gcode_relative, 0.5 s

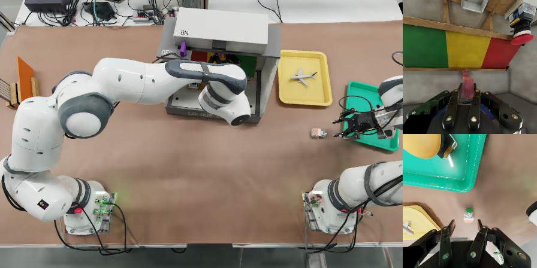R 291 -587 75, 6 56 -83, -99 11 0, 60. L 555 -53 286, 97 14 -19, -14 99 0, 28. Camera -88 16 1042, 35 1 -94, 0 -100 -1

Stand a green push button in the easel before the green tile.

T1 G91 G1 X-4.7 Y2.6 Z-2.0 A-0.1 B0.0 C-2.3 S59.7
T2 G91 G1 X0.0 Y-0.4 Z0.2 A0.0 B0.0 C0.0 S0.0
